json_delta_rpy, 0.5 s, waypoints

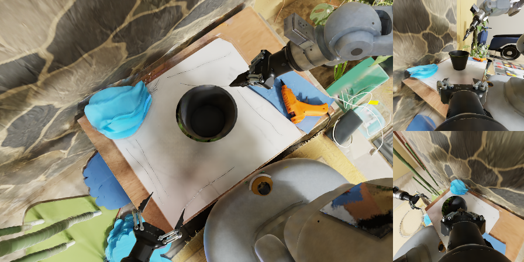R 409 -30 218, 25 62 -74, 75 -61 -26, 1. L 253 257 104, 49 -77 -42, -84 -54 0, 93. Camera 244 174 1008, 14 -9 -99, -53 -85 0

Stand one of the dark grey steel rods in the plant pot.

{"right": {"position": {"x": -65.7, "y": 44.3, "z": 29.1}, "rotation": {"roll": -13.8, "pitch": 13.1, "yaw": -33.0}, "grip": 0.00}, "left": {"position": {"x": 0.0, "y": -0.2, "z": 0.0}, "rotation": {"roll": 0.0, "pitch": 0.1, "yaw": 0.0}}}
